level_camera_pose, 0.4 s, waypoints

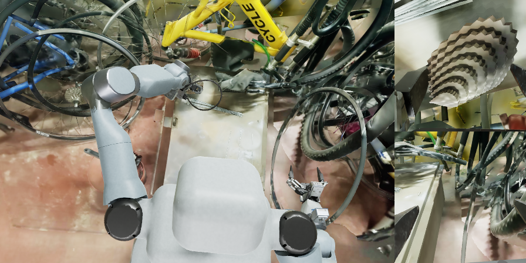R 428 1107 243, 8 31 95, 100 -1 -8, 101. L -3 1230 659, 26 90 35, -80 0 59, 82. Camera 1526, 1 94 33, 100 -1 0
R607777311508531595600499492101 L499808415526590535420500559082

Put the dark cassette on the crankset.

L479804386529590533425500566062
